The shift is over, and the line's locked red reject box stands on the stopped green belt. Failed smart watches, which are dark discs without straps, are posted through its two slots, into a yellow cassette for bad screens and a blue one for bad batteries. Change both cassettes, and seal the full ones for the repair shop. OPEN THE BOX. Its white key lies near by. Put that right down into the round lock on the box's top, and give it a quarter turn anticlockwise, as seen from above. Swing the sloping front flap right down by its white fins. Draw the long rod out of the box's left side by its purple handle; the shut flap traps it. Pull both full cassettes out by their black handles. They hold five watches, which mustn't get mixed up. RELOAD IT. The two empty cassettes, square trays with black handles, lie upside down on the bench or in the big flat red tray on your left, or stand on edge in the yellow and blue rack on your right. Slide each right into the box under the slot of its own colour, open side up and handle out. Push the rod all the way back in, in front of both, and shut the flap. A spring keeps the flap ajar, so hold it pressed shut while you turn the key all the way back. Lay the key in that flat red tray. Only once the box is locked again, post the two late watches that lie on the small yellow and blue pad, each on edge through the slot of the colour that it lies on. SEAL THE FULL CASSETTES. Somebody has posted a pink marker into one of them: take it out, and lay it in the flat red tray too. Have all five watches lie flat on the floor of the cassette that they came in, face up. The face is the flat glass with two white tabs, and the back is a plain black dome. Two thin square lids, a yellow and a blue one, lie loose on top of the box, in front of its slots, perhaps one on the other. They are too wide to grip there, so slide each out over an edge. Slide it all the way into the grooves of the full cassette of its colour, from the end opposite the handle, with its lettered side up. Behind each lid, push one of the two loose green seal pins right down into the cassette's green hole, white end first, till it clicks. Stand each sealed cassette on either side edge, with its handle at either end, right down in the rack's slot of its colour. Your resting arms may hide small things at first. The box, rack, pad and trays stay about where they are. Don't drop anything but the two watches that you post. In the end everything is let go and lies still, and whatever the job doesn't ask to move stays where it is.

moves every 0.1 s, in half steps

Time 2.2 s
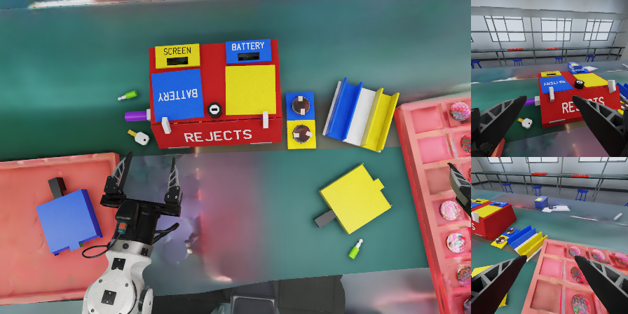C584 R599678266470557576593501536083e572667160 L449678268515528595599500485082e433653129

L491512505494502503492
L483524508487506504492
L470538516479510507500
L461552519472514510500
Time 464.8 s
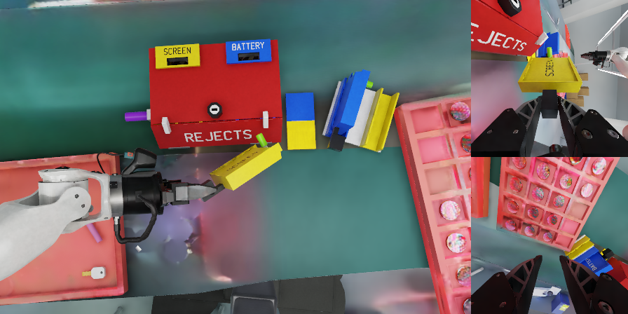C584 R616660286491598515413500451032e602566206 L482675252593536508536407491022e381602202

L585440513500484488490
L576454508499488490490
L567464511499488492490
L546474502499494492490
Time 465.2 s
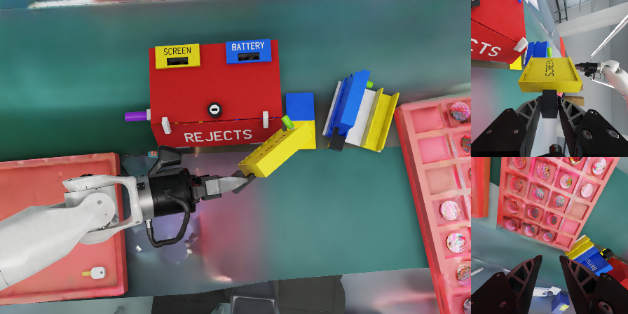C584 R616660286491598515413500451032e602566206 L496667255594530517532405495022e383601207

L548478504499494492490
L561478512499490492490
L573474510499490492490
L548484504499494494490
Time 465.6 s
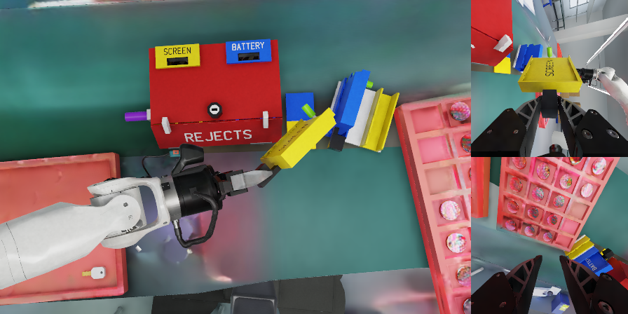C584 R616660286491598515413500451032e602566206 L507663258593527524528404497022e388602215

L548488504501494494490
L561488514501488492490
L575486510499488492490
L550490505499494494490
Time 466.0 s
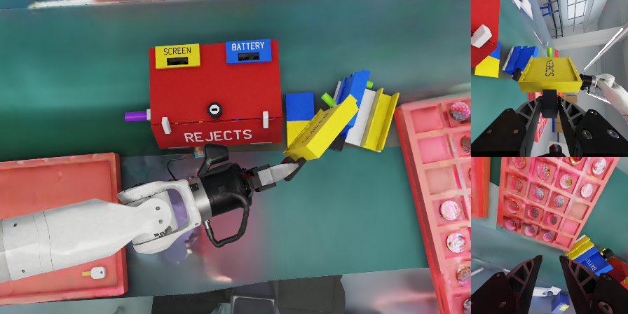C584 R616660286491598515413500451032e602566206 L518662261592523532525403500022e395605224

L550494507499494494490
L560498516499488492490
L573498514501488490490
L547498508501492494490
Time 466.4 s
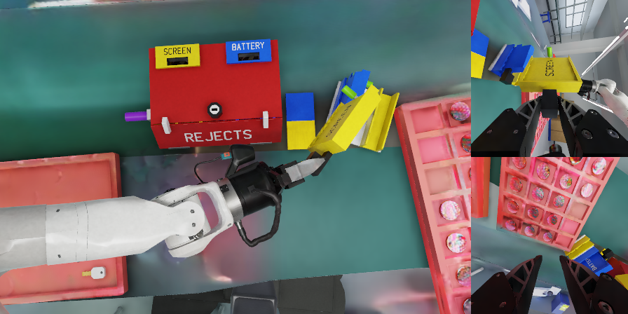C584 R616660286491598515413500451032e602566206 L530663264590520539521402502022e403611231

L547500510501492494490e532544516
L558506518499488492490e544562518
L571510516499488490490
L547504512501492494490
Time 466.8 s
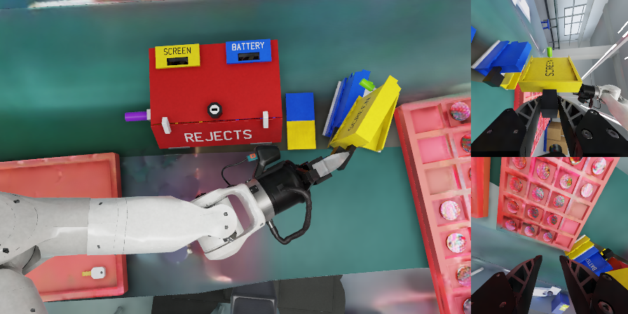C584 R616660286491598515413500451032e602566206 L541665267587517545517402504022e413621235

L545508512501492492490
L556516518501488492490e552566501
L567522515499486492490e563578496
L541512514499490492490
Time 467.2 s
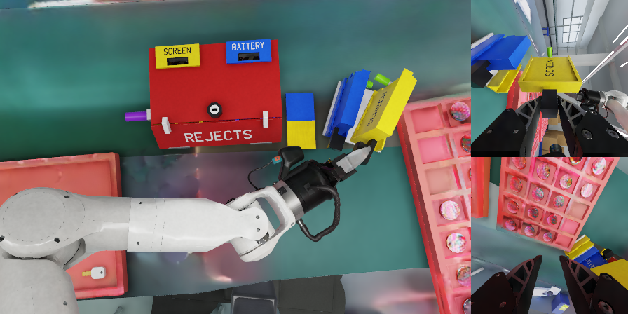C584 R616660286491598515413500451032e602566206 L552669269584514552512401506022e424632236

L539518513501490492490
L548526519501486492490
L561534512499486492490
L537520513501490494490e543548480
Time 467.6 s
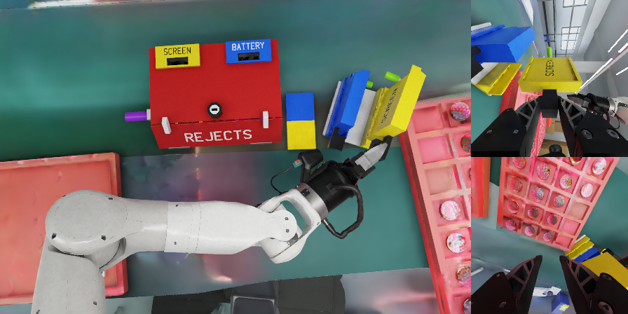C584 R616660286491598515413500451032e602566206 L561675272580511560508401507022e435641235

L525522511501492494490e532544474
L525528511501490494490
L525530505501492494490
L521520507503494494490
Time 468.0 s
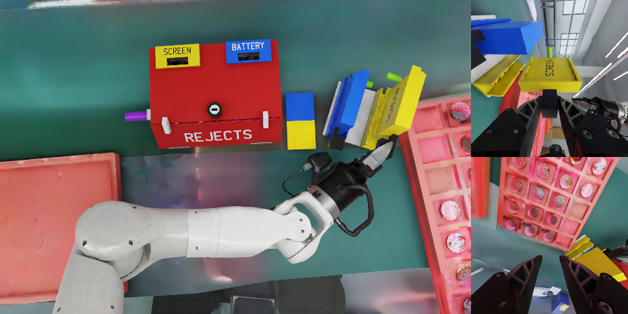C584 R616660286491598515413500451032e602566206 L566682274576509564505400508022e442648230

L515516508503496496490
L514510504501496496490
L510504503
L506502501
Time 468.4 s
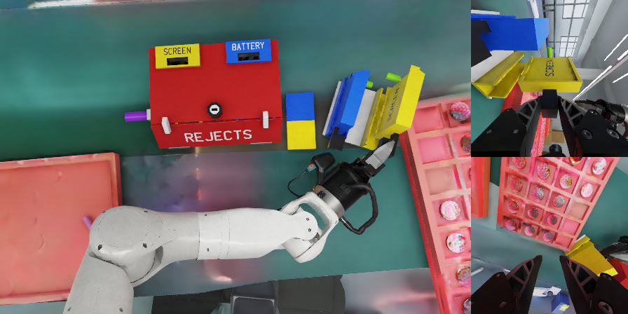C584 R616660286491598515413500451032e602566206 L568685274575508566504400508022e446651228

L502506502
L502508500
L504508499
L504504499
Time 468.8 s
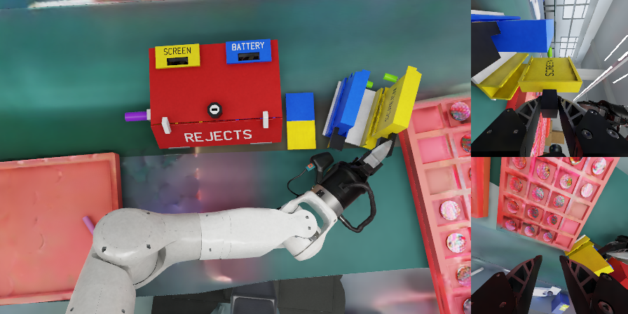C584 R616660286491598515413500451032e602566206 L568688275574508566503400508022e446652227

L502500498
L503494496
L504494497
L504494497
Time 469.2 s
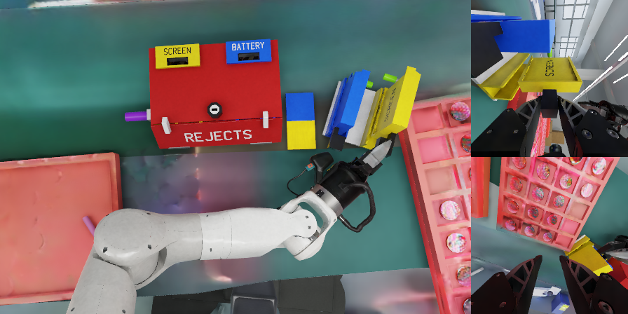C584 R616660286491598515413500451032e602566206 L568688275574508566503400508022e447652227

L503492496
L502494498
L502496498
hold
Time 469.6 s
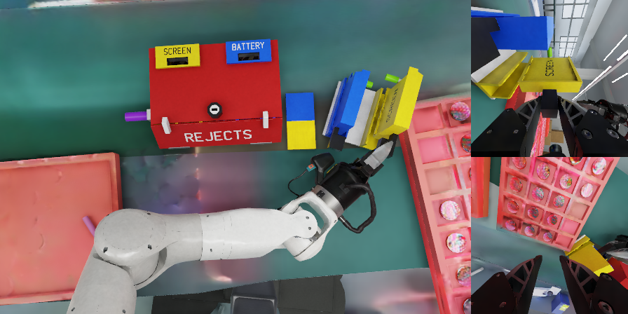C584 R616660286491598515413500451032e602566206 L568688275575507566503400508022e447652227

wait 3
L498508500
L498514500500498500490
L498520500
L500518498
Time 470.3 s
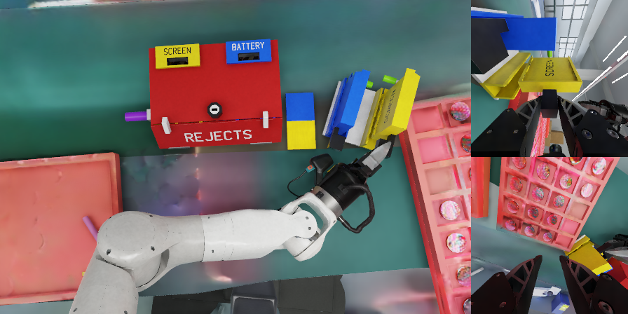C584 R616660286491598515413500451032e602566206 L568690275574507567502400507022e447653226

L500516500
L502514498
L500514498
L500518498
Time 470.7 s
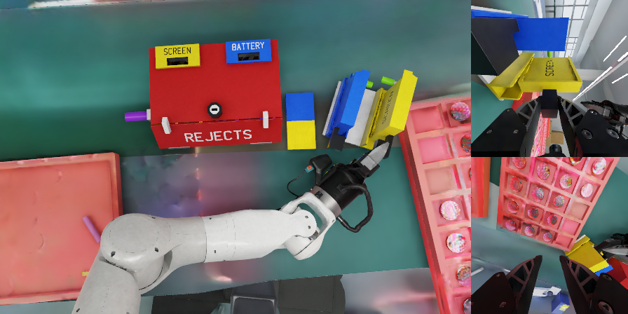C584 R616660286491598515413500451032e602566206 L568693275574507567502400507022e448654225

L500512500
L500504498
hold
hold
L500514498
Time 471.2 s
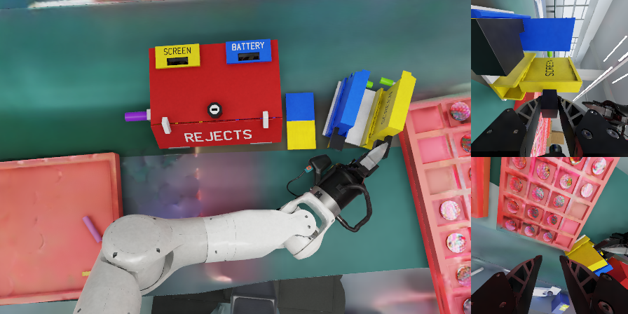C584 R616660286491598515413500451032e602566206 L568694275574506567502400507022e449655224

L500526498
L500534500500502500490
L500530500
L500518500500500500514
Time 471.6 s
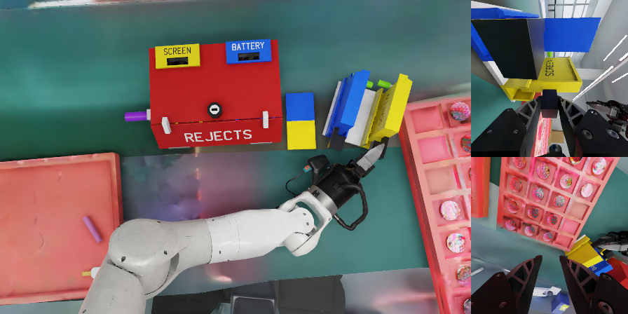C584 R616660286491598515413500451032e602566206 L568699275575506566502400507023e451656223

L500508498
hold
L498506502500500500490
L498506500500500500489
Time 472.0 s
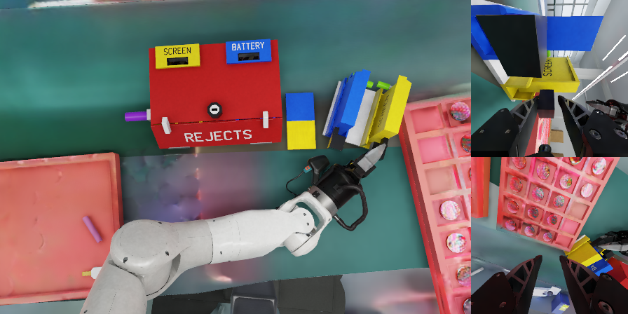C584 R616660286491598515413500451032e602566206 L568699275575505566501400506028e451657222

L498504500500500502493
hold
hold
hold
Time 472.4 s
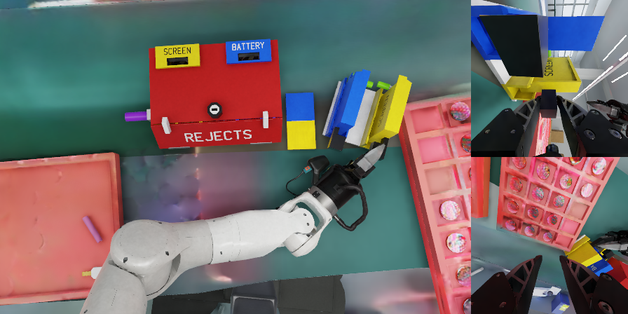C584 R616660286491598515413500451032e602566206 L568699274575506566502400507025e451657222

L500500500500500500511
L500500502500500500511
L500500502500500500506
hold
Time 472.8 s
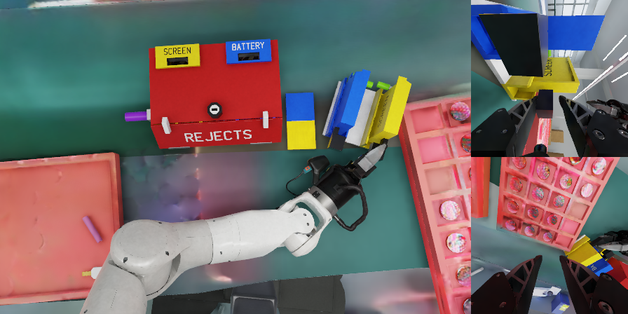C584 R616660286491598515413500451032e602566206 L569699274575506566502400507035e451657222

hold
hold
L500500500500500500512
L500500500500500500512
L500500500500500500507
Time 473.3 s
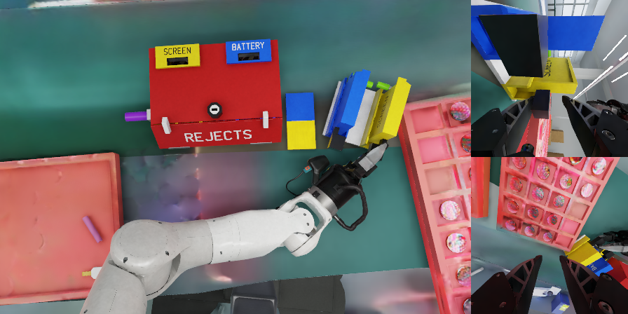C584 R616660286491598515413500451032e602566206 L568699274575506566502400507046e451656222

hold
hold
hold
L500500500500500500511
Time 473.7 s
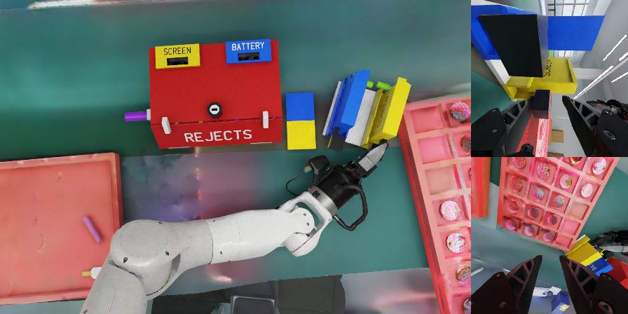C584 R616660286491598515413500451032e602566206 L568699274575506566502400507049e451656222

L500500500500500500511
L500500500500500500507
hold
hold
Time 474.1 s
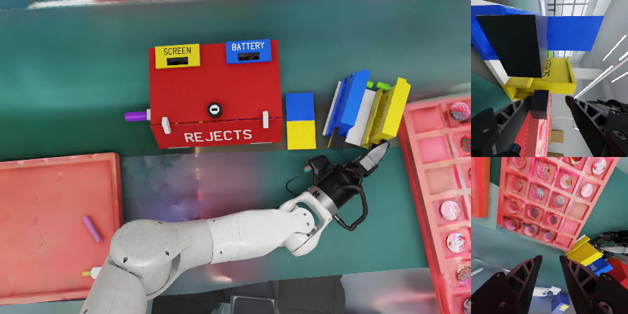C584 R616660286491598515413500451032e602566206 L568699275575505566502400507057e451656222

hold
L489500490
L480500481
L477500477
L483498478
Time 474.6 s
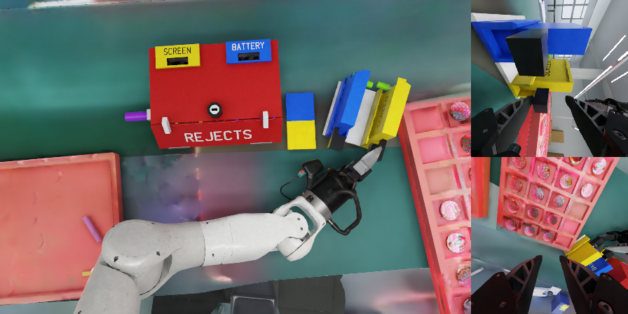C584 R616660286491598515413500451032e602566206 L565699272575506566502400506057e447657222

L484498482
L488500484
L490500487
L490500487
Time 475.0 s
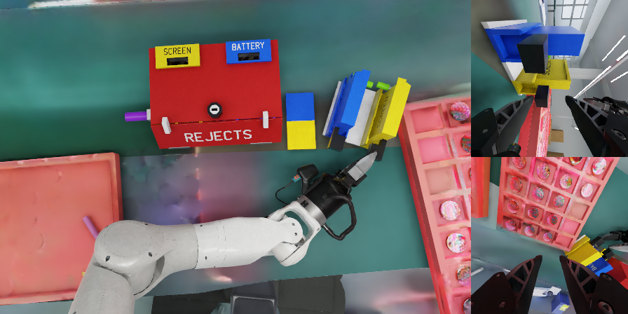C584 R616660286491598515413500451032e602566206 L562699270575505566502400506057e444657222

L490500487
L490500487
L493500491
L499502496
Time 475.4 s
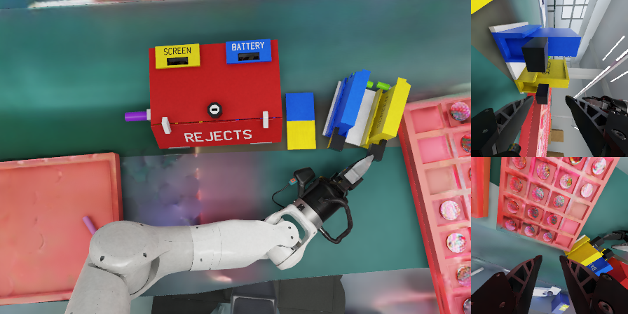C584 R616660286491598515413500451032e602566206 L561698268575505566502400506057e442657222

hold
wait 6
L500488498
L500474498
L500472500
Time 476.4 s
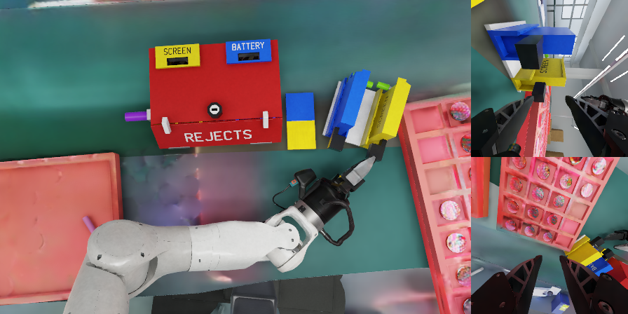C584 R616660286491598515413500451032e602566206 L561696267575506566501400507057e441656222

L498478502
L497488504
L497494504
hold
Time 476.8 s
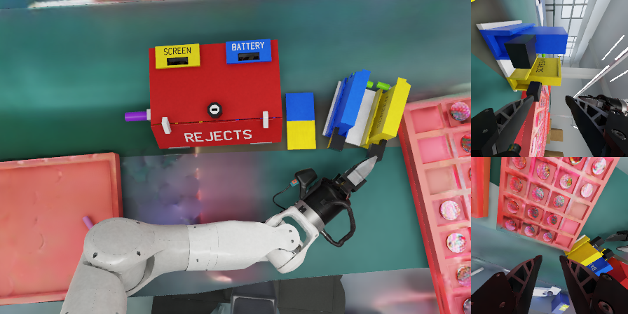C584 R616660286491598515413500451032e602566206 L561694267575505566502400507057e440655223

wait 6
L489494490
L478486481
L477484477
L483484478
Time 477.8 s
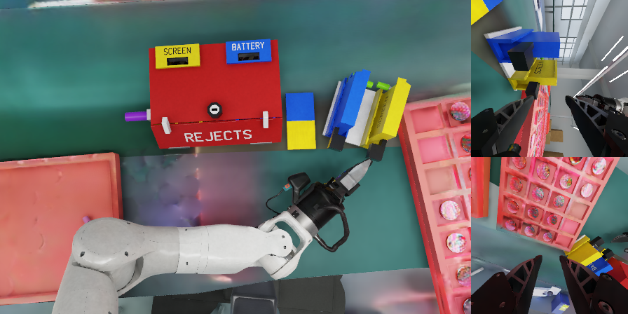C584 R616660286491598515413500451032e602566206 L556691265575506566502400507057e436654223

L487488480
L488490482
L490494487
L493496491
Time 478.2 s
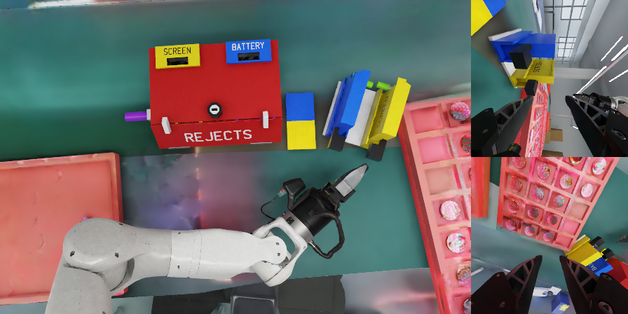C584 R616660286491598515413500451032e602566206 L554689262575505566501400507057e432654223

L493496491
L493494491e487506488
L491494489e485506488
L493496491
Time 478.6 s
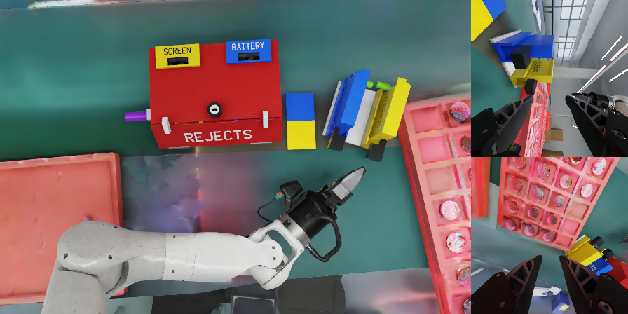C584 R616660286491598515413500451032e602566206 L552688261575505566502400506057e430654222

L497498494
hold
hold
hold
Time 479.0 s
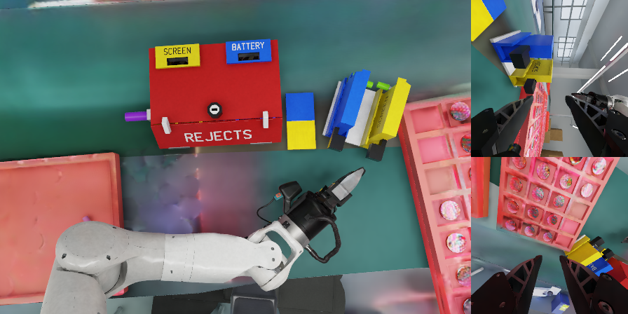C584 R616660286491598515413500451032e602566206 L552688260575505566501400506057e430654222

hold
hold
hold
hold
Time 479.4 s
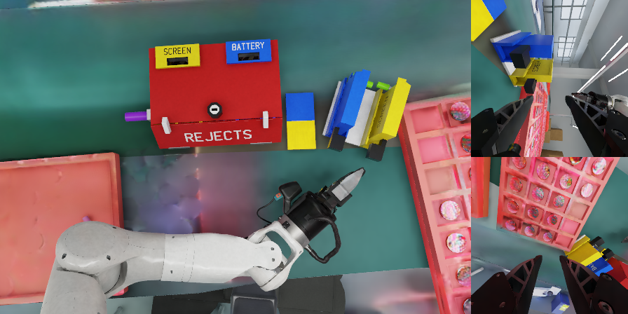C584 R616660286491598515413500451032e602566206 L552688260575505566501400506057e430654222

hold
hold
hold
hold
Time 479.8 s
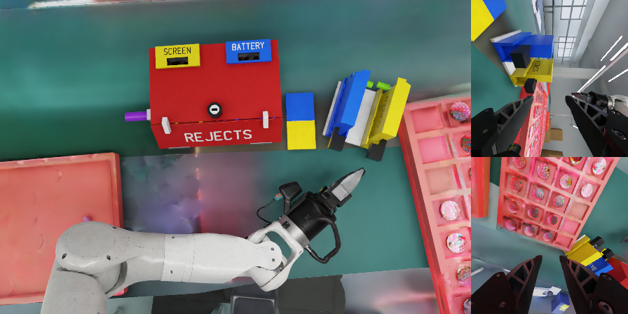C584 R616660286491598515413500451032e602566206 L552688260575505566502400506057e430654222

hold
hold
hold
hold
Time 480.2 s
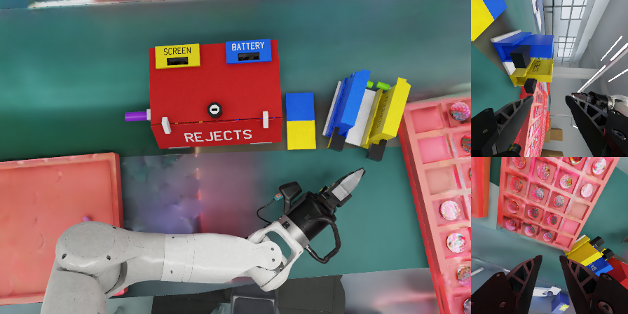C584 R616660286491598515413500451032e602566206 L552688260575505566502400506057e430654222

done
